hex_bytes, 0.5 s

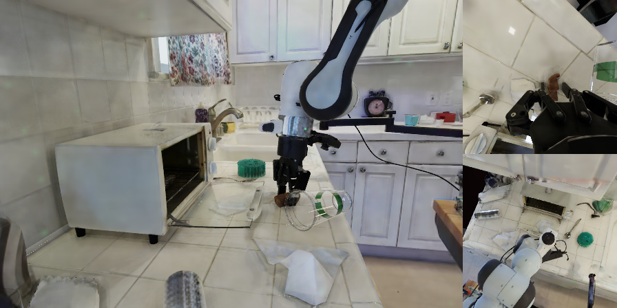R 138 286 674, -10 99 -4, 34 0 -94, 50. Camera 301, -1 23 97, 100 3 0

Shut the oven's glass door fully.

70284356886981B811000
